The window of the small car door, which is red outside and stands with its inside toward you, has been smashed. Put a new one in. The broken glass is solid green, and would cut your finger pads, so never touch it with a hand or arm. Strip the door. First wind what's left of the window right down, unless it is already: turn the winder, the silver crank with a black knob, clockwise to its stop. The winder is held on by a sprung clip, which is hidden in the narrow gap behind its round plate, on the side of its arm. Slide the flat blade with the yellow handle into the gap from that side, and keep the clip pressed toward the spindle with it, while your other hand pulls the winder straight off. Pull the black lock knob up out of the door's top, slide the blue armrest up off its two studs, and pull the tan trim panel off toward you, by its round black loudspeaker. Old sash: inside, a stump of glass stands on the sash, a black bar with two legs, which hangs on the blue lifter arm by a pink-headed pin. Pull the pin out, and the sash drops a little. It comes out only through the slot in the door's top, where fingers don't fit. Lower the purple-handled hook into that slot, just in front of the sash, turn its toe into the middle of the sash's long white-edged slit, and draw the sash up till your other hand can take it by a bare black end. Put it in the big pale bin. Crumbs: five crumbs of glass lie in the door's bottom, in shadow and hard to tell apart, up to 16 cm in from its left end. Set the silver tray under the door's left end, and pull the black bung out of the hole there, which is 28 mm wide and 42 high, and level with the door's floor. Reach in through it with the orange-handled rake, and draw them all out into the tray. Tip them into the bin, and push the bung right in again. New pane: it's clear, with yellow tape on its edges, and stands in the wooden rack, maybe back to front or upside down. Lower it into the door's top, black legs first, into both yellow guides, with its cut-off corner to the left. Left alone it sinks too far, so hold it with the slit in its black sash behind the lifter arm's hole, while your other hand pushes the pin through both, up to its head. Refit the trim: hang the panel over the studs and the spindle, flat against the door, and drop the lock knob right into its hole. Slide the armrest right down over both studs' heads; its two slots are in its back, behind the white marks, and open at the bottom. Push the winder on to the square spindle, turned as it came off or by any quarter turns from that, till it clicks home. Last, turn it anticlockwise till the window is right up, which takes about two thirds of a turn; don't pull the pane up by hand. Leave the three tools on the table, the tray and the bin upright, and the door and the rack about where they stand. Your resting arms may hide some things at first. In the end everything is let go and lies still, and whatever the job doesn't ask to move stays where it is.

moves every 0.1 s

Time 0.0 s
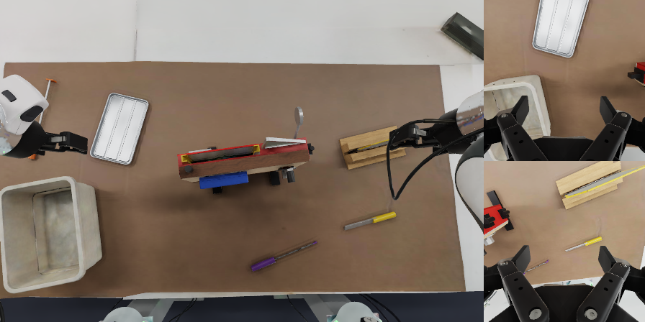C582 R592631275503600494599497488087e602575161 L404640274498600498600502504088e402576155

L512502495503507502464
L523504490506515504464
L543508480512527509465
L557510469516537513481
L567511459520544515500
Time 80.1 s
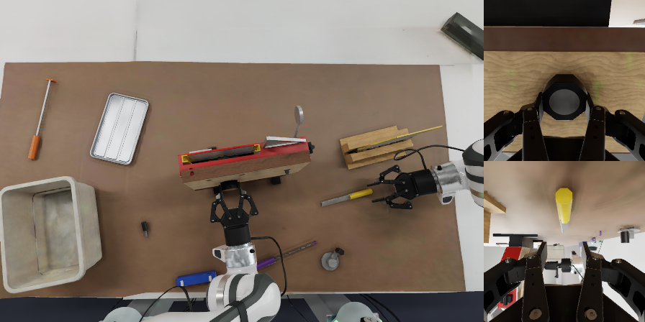C582 R606702252415548478525500403047e622590187 L494683258484500599401500484052e433589172

L504498457
L500497467
L496495476
L491489486504499499490
L490486492504498498490
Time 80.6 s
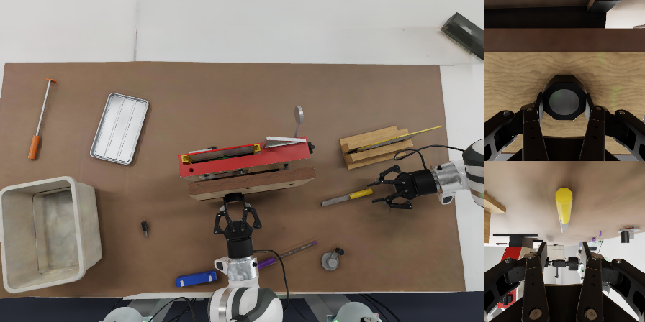C582 R606702252415548478525500403047e622590187 L497686251487503599401498487051e434588170

L491485493504498498490
L492484493505498498490
L493485493504499498490
L495487494504500498490
L497492496
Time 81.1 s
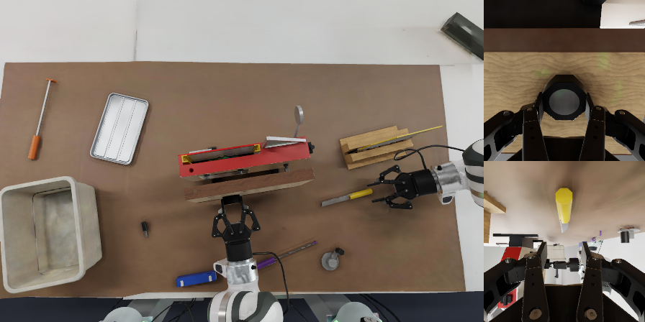C582 R606702252415548478525500403047e622590187 L495683249485499599401500485051e434587168

L497495499
L498500501
L499502502
L501504502
L502503501
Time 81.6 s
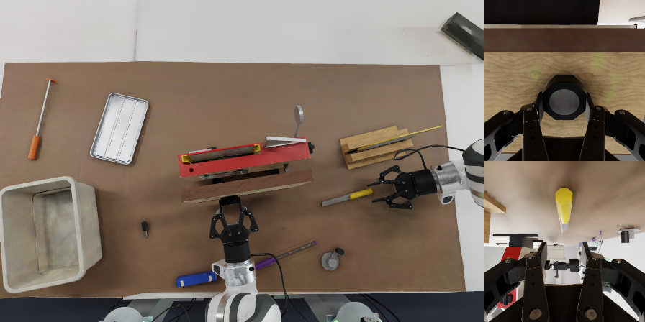C582 R606702252415548478525500403047e622590187 L494681249485498599401500485051e433586166

L503503501
L503503501
L503503501
L502503501
L502503501
L502503501
L496503489490500499490
L490502477482500497490
L480496459469500496490
L480484463475502497490
L471473452470503497490
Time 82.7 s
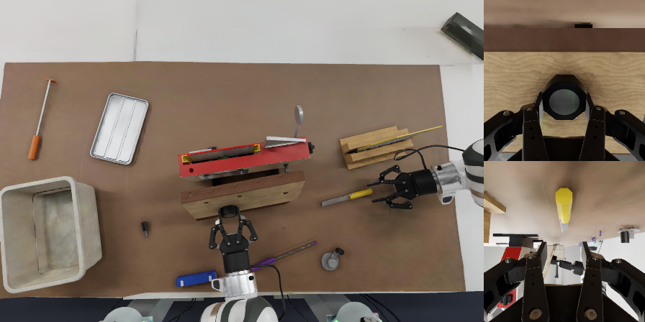C582 R606702252415548478525500403047e622590187 L492687239484529594402503483051e425580155

L460478446464504497490
L452489439455504495490
L446501448452505493490
L442515457451504491490
L445533468452504491490
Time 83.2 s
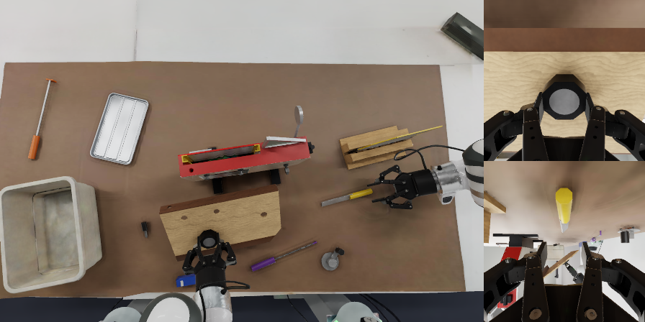C582 R606702252415548478525500403047e622590187 L476688220488579560402499481051e403574127

L450548474453504491490
L465546483463504492490
L479538489474504494490
L494528494486504496490
L502524497492504497490
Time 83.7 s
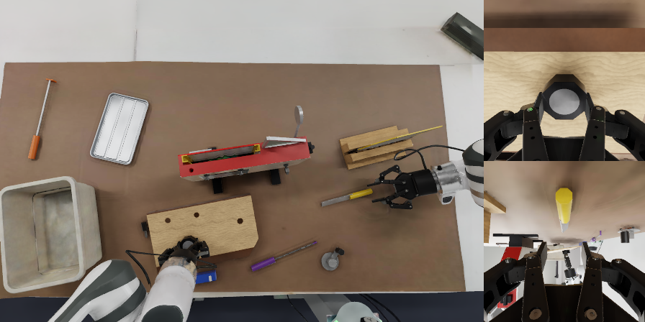C582 R606702252415548478525500403047e622590187 L462702214495597523402499481051e394574132

L506522499496504497490
L506521500498504498490
L506517501499503498490
L505513502500503498490
L504510503501503498490
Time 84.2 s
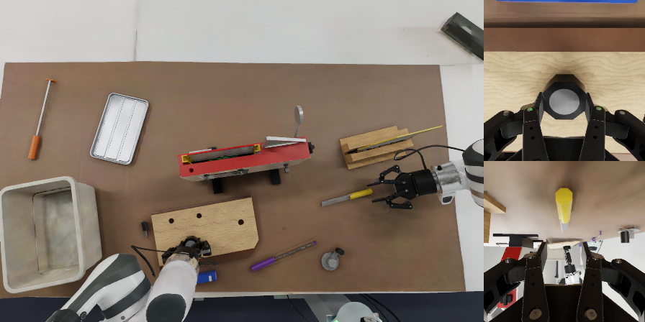C582 R606702252415548478525500403047e622590187 L463709213496598519402499483051e398574137

L504508504501503498490
L503506504501502498490
L502504504501502498490
L501503504501502499528
L501502504501502499528
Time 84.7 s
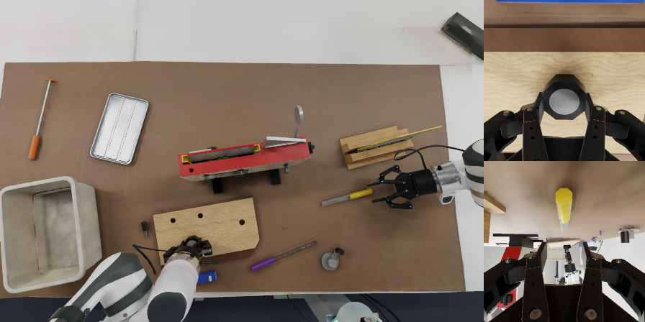C582 R606702252415548478525500403047e622590187 L464711213497598519401500483054e400574138

L501502504501502499528
L500502504501502499522
L499503503501502499509
L498503502
L497504501
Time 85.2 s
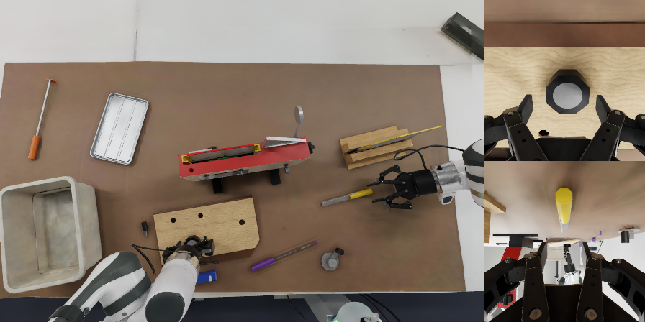C582 R606702252415548478525500403047e622590187 L464711214499598520401502483080e400574139

L497503500
L499502499
hold
hold
hold
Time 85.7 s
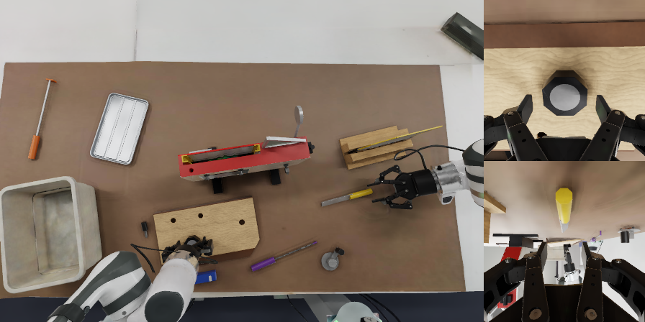C582 R606702252415548478525500403047e622590187 L464711214498598520401501485080e400574138

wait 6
L499486500
L499472500
L503457514510499502460
L507445526519500503460
L514448547535499506460
L517456563547497507475
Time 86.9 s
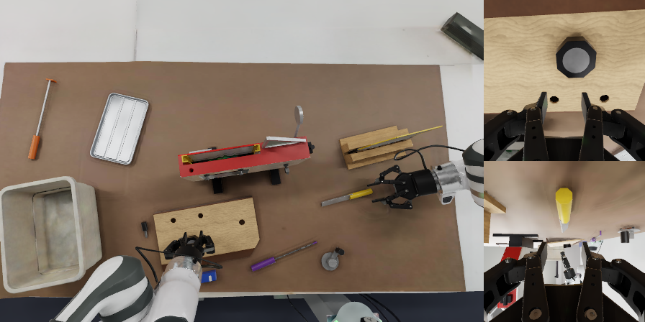C582 R606702252415548478525500403047e622590187 L466699223496591540401501488043e399574133

L520466574554496508492e545501512
L526471582558497507500e552502538
L529476580554497506500e551504553
L533477577550498503500e548506565
L535482560537499500500e538506558
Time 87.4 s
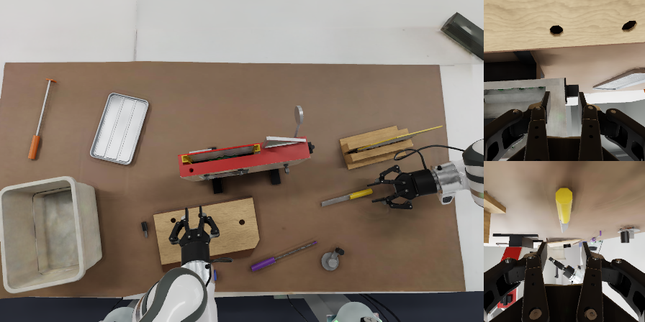C582 R606702252415548478525500403047e622590187 L468690243486554583401496486038e409574137

L531490539521500497500
L519496522509499497500
L507492516505498497500
L501488512505497498500
L500488508505497498500
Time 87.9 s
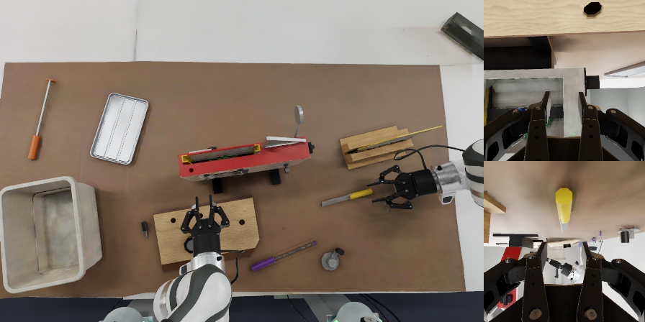C582 R606702252415548478525500403047e622590187 L474691249487545588401498487038e415576147

L501489506504498498500
L501492505503498498500
L501495503
L500497502
hold
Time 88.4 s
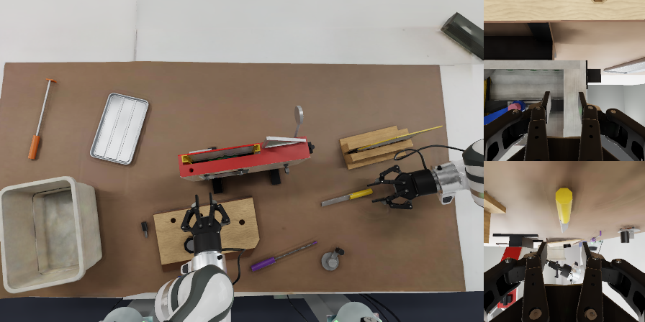C582 R606702252415548478525500403047e622590187 L474688251486543589401500485038e415576147

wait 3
L509498503
L518495506
L527493510
L533494512
L534497513498500503500
